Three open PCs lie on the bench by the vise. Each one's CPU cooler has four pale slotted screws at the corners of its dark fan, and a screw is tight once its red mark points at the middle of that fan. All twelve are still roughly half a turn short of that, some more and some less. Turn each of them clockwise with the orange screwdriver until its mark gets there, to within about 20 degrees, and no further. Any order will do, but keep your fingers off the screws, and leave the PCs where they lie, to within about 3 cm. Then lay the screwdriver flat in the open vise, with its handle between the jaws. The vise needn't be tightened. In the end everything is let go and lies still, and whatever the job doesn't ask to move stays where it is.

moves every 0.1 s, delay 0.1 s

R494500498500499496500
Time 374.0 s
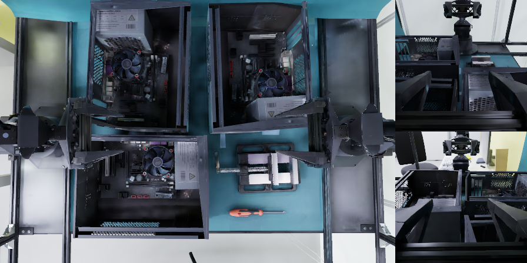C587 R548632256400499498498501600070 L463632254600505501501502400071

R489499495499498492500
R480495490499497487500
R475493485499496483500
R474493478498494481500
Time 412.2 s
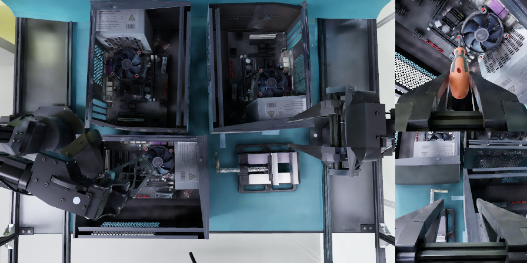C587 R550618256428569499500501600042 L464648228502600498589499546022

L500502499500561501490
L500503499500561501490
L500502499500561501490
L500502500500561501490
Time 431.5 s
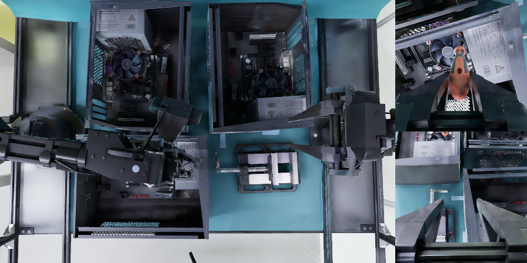C587 R550618256428569499500501600042 L486646243499600502599501488022

L497493499500441496490
L497495499499463497490
L497496498499486498490
L497495498499497498490
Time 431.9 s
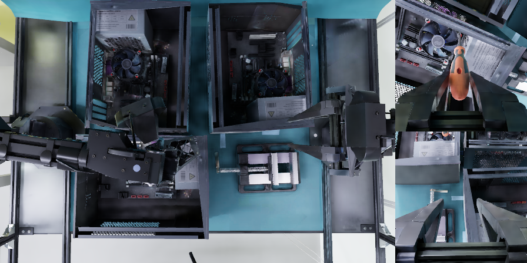C587 R550618256428569499500501600042 L485647243500600502593499537022

L497495499
L497493499
L497493499
L497493498
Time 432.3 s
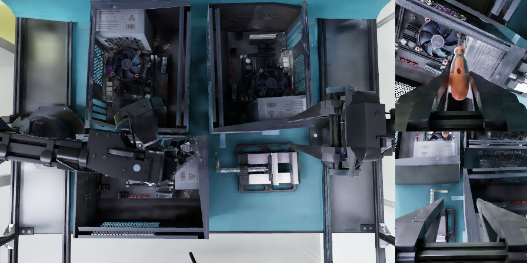C587 R550618256428569499500501600042 L485647243500600502592499538022

L497493498
L498494499
L498496499
L499497499
hold
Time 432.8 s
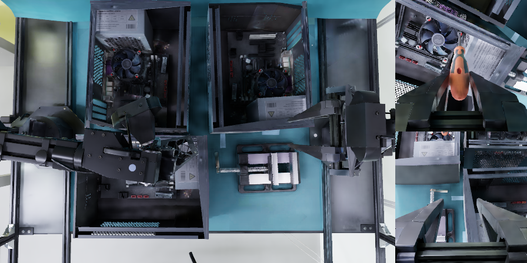C587 R550618256428569499500501600042 L484646243501600502592498539022

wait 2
L500502500
L500505500
L500504500
L500503500
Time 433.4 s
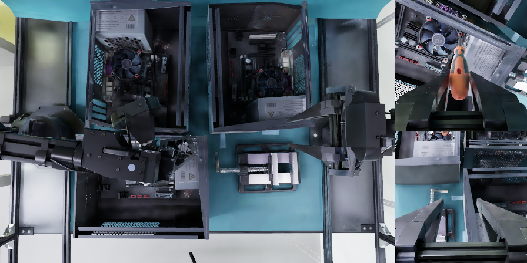C587 R550618256428569499500501600042 L484647243501600501592498539022

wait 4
L501501500
L501502501
hold
hold
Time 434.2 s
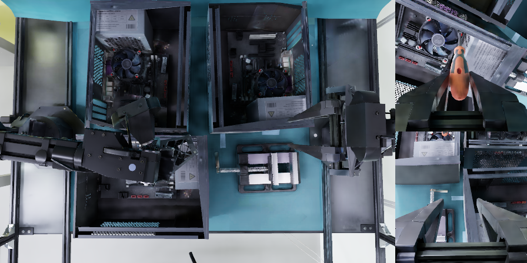C587 R550618256428569499500501600042 L484647243502600501592498539022

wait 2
L501502501
L501503501
L500505501
L500507501
L500506501
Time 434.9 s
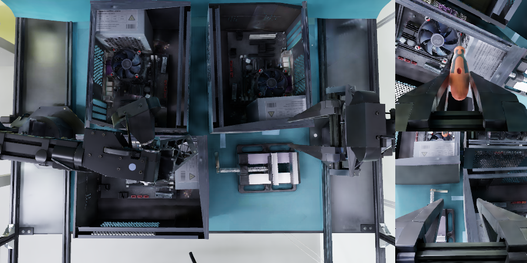C587 R550618256428569499500501600042 L484647243502600501592497539022

L501506500
L501506500
L501506500
L501506500
L500506500
L500506500
L501506500
L501496500
L500488500
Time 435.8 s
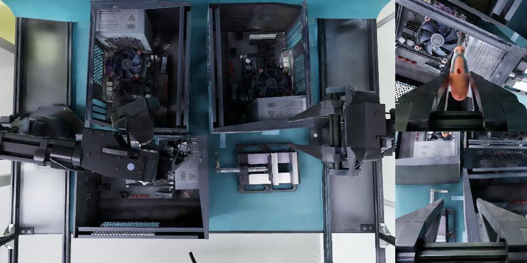C587 R550618256428569499500501600042 L484647243502600501592497539022

L501486500
L503488500
L503497500
L504504500
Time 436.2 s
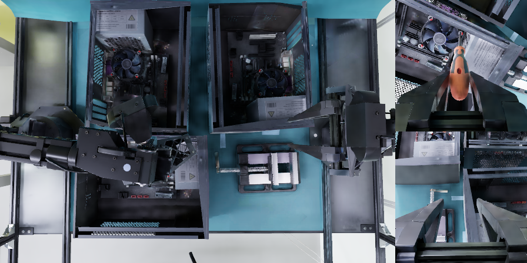C587 R550618256428569499500501600042 L484643243502600501592498539022

L504506500
L503508500
L501509500
L501509500
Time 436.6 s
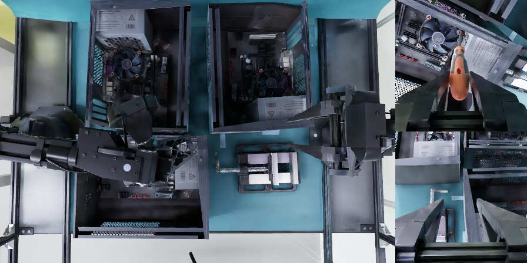C587 R550618256428569499500501600042 L484644243503600501592497539022

L501506500
L501505500
L501504500
L501504500
L501504500
L501504500
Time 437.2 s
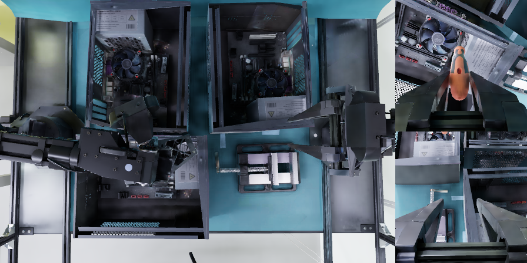C587 R550618256428569499500501600042 L484645243502600501592498539022

L501503500
hold
hold
hold
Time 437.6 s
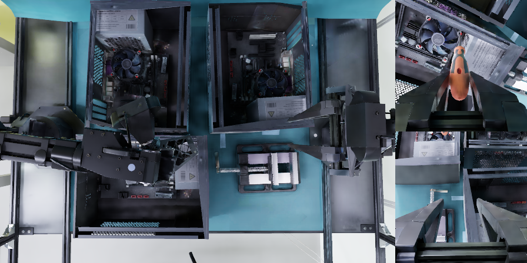C587 R550618256428569499500501600042 L485646243501600501592498539022

hold
L500502501
L499505501
L500504501
L500502501
hold
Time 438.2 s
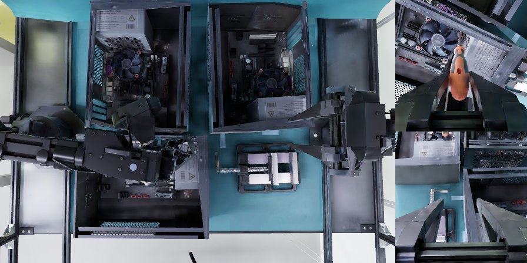C587 R550618256428569499500501600042 L484647243501600501592498539022

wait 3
L500500501
L500501500
L500503500
L500504500
L500503500
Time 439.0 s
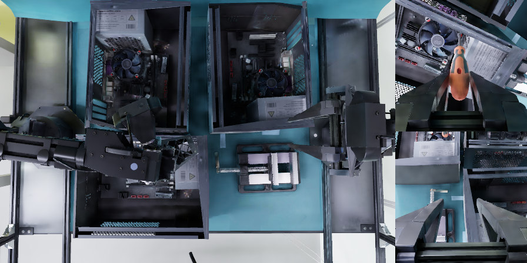C587 R550618256428569499500501600042 L484648243501600501592498539022

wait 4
L499501502
L499500503500499501490
L499500502500523502490
L499500502500546502490
L499500502500558503490
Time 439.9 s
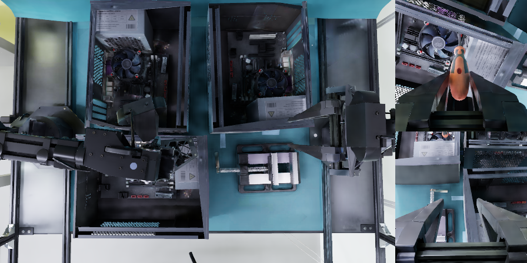C587 R550618256428569499500501600042 L485648243501600501599499511022

L500500502500560503490
L500500502500561503490
L500500503500561503490
L501500502500561503490
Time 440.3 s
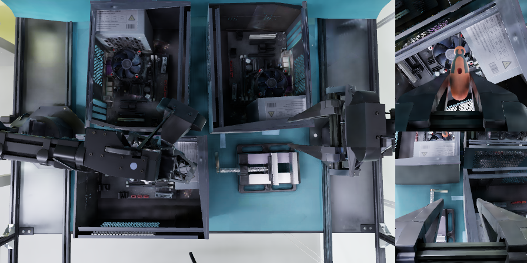C587 R550618256428569499500501600042 L485648243499600500577501436022

L501500502500561503490
L501500502500560502490
L501500502500561502490
L501500502500561503490
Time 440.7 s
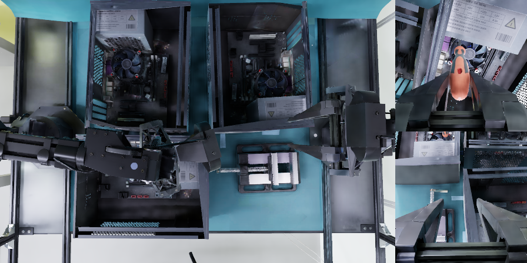C587 R550618256428569499500501600042 L485649242497600502516502401022

L502500502500561503490
L502500501500561502490
L502500501500562502490
L502497500500538501490
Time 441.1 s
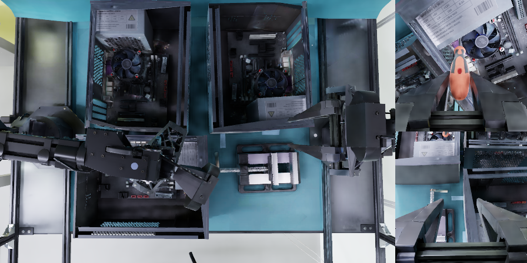C587 R550618256428569499500501600042 L485649241496600504432500427022

L501493499500515501490
L501488499
L503484498
L501486493499492497490
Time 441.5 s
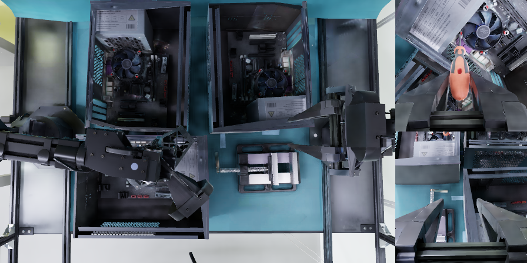C587 R550618256428569499500501600042 L484646242495600505423499436022

L499489488498484495490
L496489476497480494490
L492488466496481493490
L490490461496483494490
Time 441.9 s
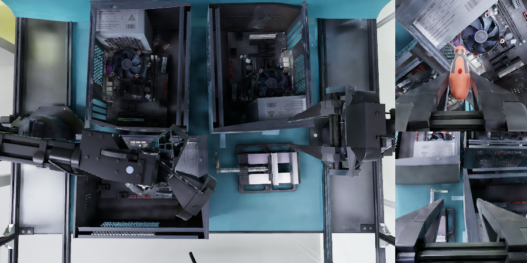C587 R550618256428569499500501600042 L484645238498600503441501420022

L491492465497485495490
L493493471497488495490
L495494481498493496490
L495494484497491496490
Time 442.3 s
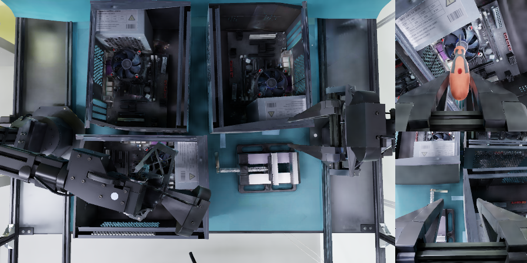C587 R550618256428569499500501600042 L482644229501600502455502411022

L495494485497488496490
L495494484497488496490
L496495487497483496490
L497495491497475497490
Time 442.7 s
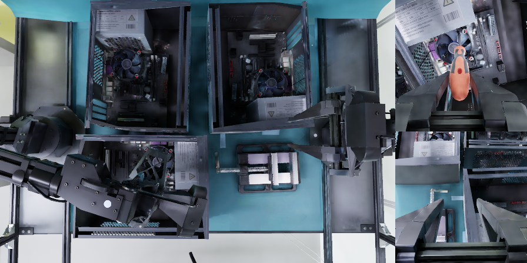C587 R550618256428569499500501600042 L481644226503600500472501404022

L498497494497482498490
L499500495498493498490
L499501495
L499500495
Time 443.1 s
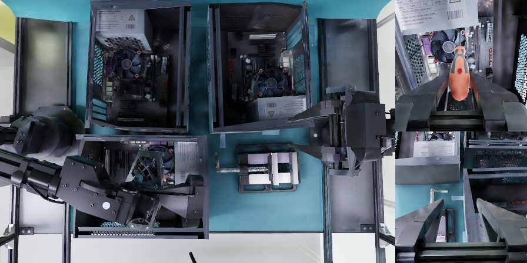C587 R550618256428569499500501600042 L481645226504600500488500401022

L499501495
L499499495
L499496495
L500495495
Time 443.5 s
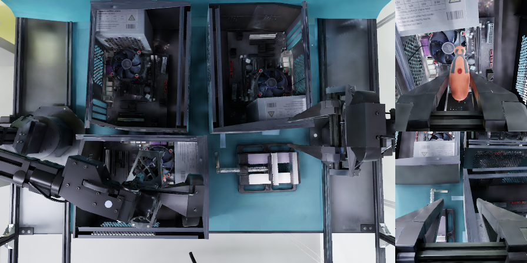C587 R550618256428569499500501600042 L481647226504600500488500401022

L499495495
L499494495
L499495495
L499495496
L500497497
L500498498
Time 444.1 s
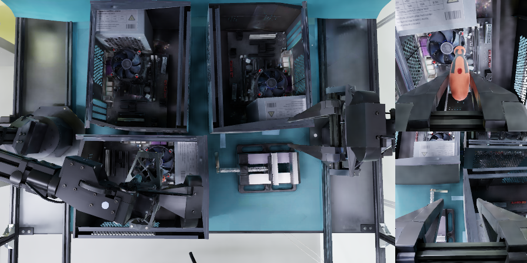C587 R550618256428569499500501600042 L480646225505600499488499401022

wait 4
L501501500
L501504500
L501503500
L500503500
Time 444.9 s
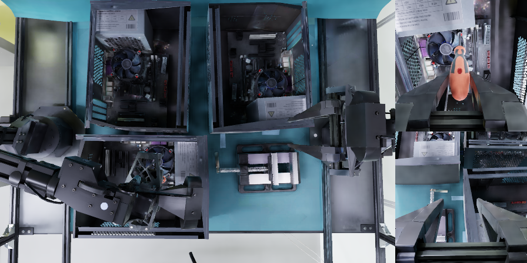C587 R550618256428569499500501600042 L481646225506600498488499401022

L499503501
L499503501
L499503501
L499503501
L499503501
L499502501
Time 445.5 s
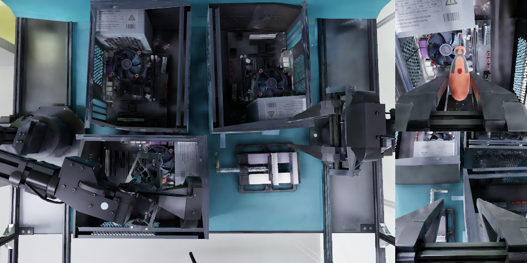C587 R550618256428569499500501600042 L481646225506600498488499401022

hold
hold
hold
hold
hold
L500501500
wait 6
L499501500
L499502500
hold
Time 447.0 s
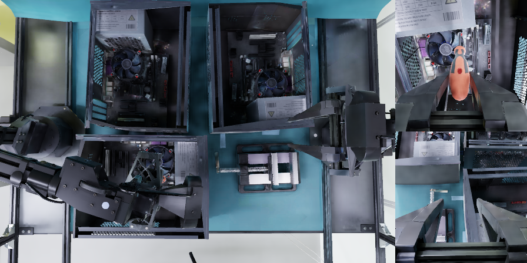C587 R550618256428569499500501600042 L480647225505600499488499401022

hold
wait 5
L500502500
L500504501
L500503500
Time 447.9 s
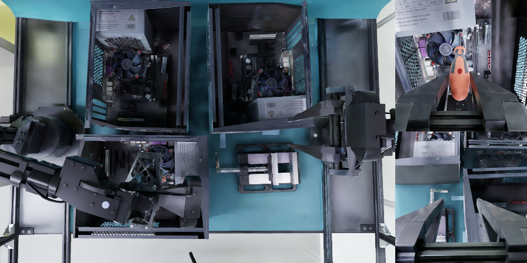C587 R550618256428569499500501600042 L480648225505600499488499401022

hold
hold
hold
hold
L500501500
L500501500
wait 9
L501501500
L502500500
L502500500502523499490
L502501501504545499490
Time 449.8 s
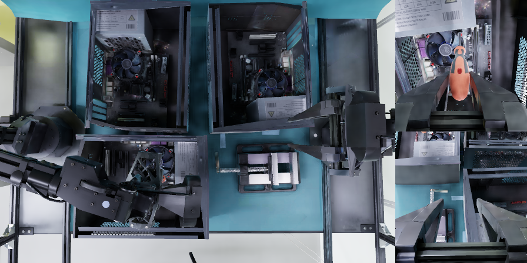C587 R550618256428569499500501600042 L480649225506600499479500402022

L502500501506557499490
L502500501506559499490
L502500501506559500490
L502500500506560500490
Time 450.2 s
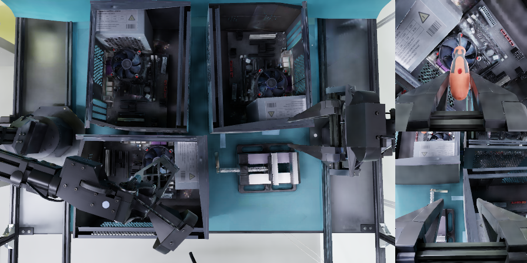C587 R550618256428569499500501600042 L480649224507600501418506444022

L501500500506560500490
L501500500506559500490
L501501499506559500490
L501501500506559500490
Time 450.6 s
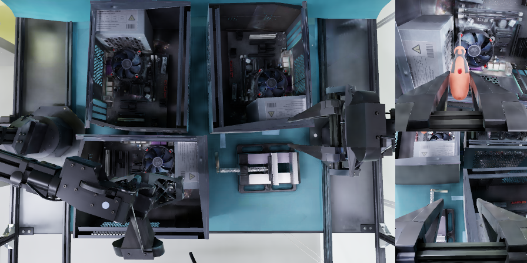C587 R550618256428569499500501600042 L479649224508600502402508518022

L500501499505559500490
L500501499505559500490
L500497500504537500490
L500492500501515500490
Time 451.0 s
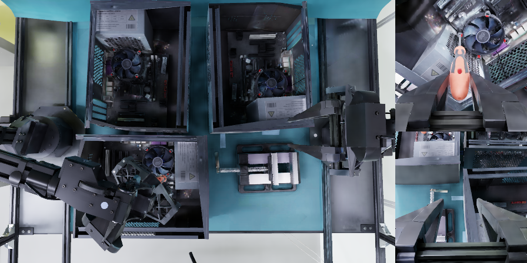C587 R550618256428569499500501600042 L478649225511599502436505577022

L499487500500503501490
L500482500
L501476501499496501490
L502472502499493501490
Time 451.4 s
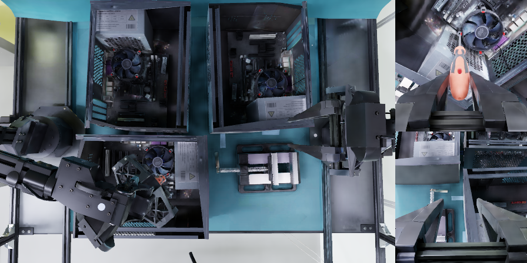C587 R550618256428569499500501600042 L478644225510599502437505578022

L502461504498486503490
L502452506498481505490
L501446512498478506490
L500446516499478506490
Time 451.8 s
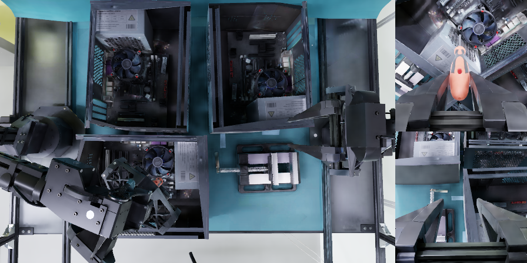C587 R550618256428569499500501600042 L479629226505600502423503564022

L497459526499480505490
L493472533499481504490
L493482533499484503490
L491490535499485501490
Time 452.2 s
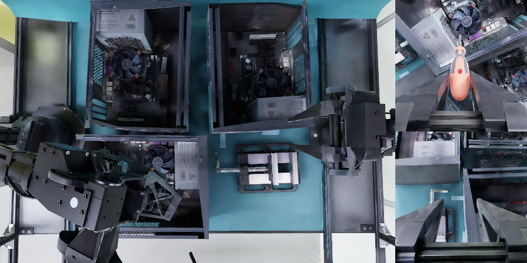C587 R550618256428569499500501600042 L478618234500600503411499546022

L489494537499485500490
L487496538499485500490
L486496539499484500490
L484497539500484500490
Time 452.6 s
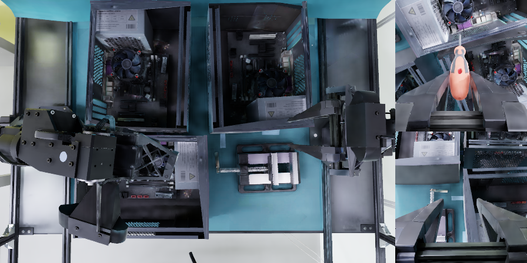C587 R550618256428569499500501600042 L475617248499600502404498528022

L485497537500485500490
L486498538500484500490
L486499540499483500490
L486499538499484500490
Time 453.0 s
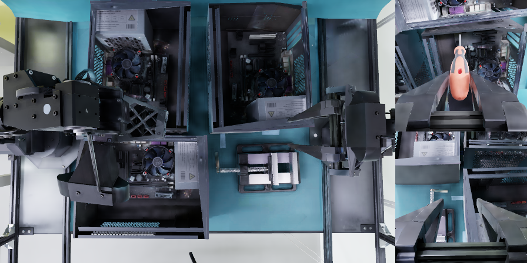C587 R550618256428569499500501600042 L471616261499600502400499509022

L485498538499484500490
L485498538499484500490
L486499537500485500490
L486499537500484500490
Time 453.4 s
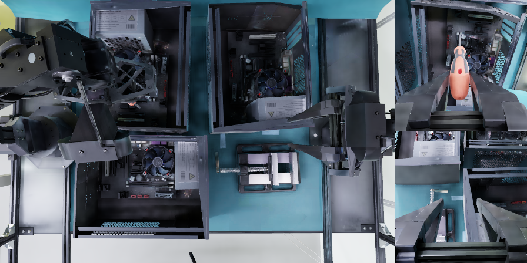C587 R550618256428569499500501600042 L466616274499600502400499490022

L485499538499483500490
L485499537499484500490
L485499537499484500490
L486499538499484500490
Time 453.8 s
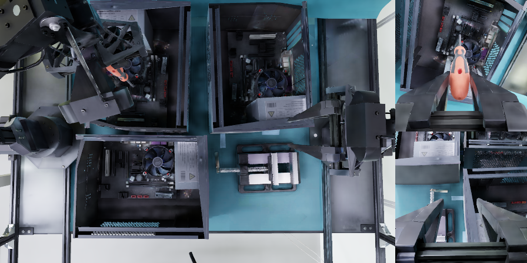C587 R550618256428569499500501600042 L462616287498600502404499472022

L488500536499485501490
L490509535499484500490
L491518532499483500490
L492521527499485500490
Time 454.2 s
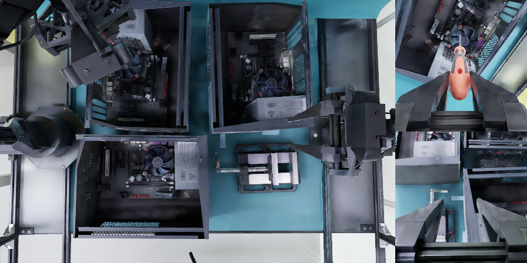C587 R550618256428569499500501600042 L458618299499600502411500453022

L494526517499487501490
L496528507499488501490
L498526503499489500490
L497519501500491500490
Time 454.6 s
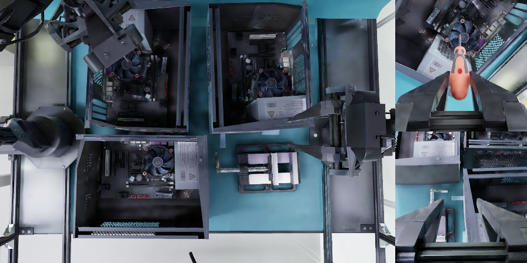C587 R550618256428569499500501600042 L458628303497600501420498441022

L496514501500493500490
L497512501500494500490
L497509501500495499490
L497507501500495499490
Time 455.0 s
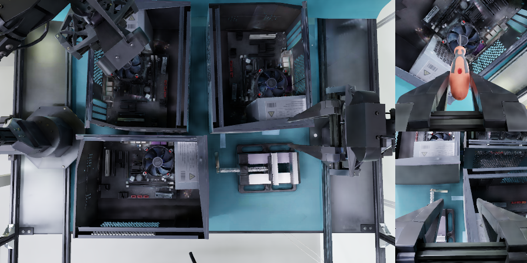C587 R550618256428569499500501600042 L458634304497600501424498435022

L497506501500496499490
L497507501499496500490
L497506501499496500490
L497504500499496500490
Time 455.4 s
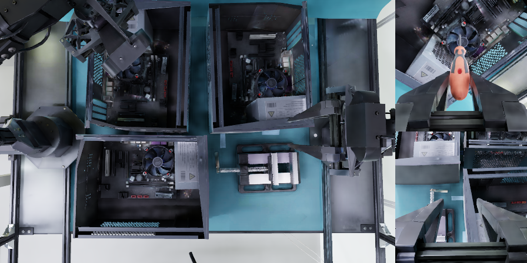C587 R550618256428569499500501600042 L457637304497600501426498432022

L497501500500480499490
L497499500500464499490
L498498501500456499490
L498498501499454500490
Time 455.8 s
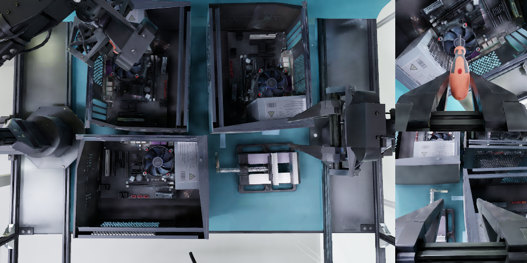C587 R550618256428569499500501600042 L458637304497600500456499410022

L498498501499454500490
L498498501500453500490
L499498502500471499490
L499498502500488499490
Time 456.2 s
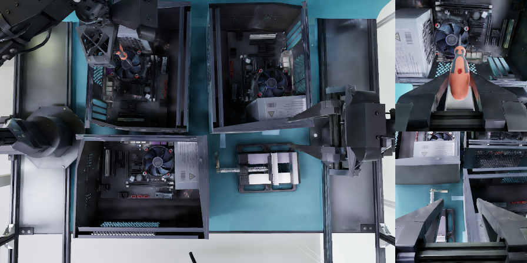C587 R550618256428569499500501600042 L458637304497600498507499400022

L499498502
L498498502
L498498502
L498498502
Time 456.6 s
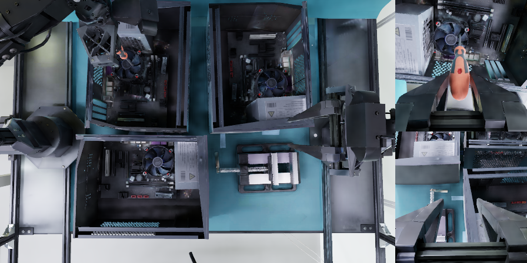C587 R550618256428569499500501600042 L458637305498600498509499400022

L499498501
L500498500
L500498500
L500498500
L500498501
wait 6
L500505496
L500510491500501501490
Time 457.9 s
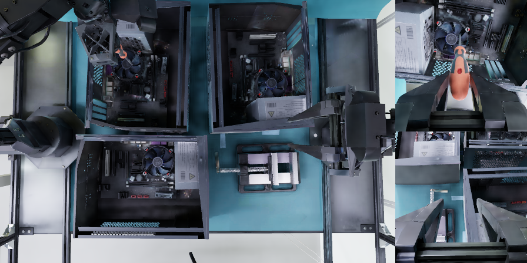C587 R550618256428569499500501600042 L457637305499600499511499401022

L501514487
L502515486499503501490
L502513487499503501490
L501509491
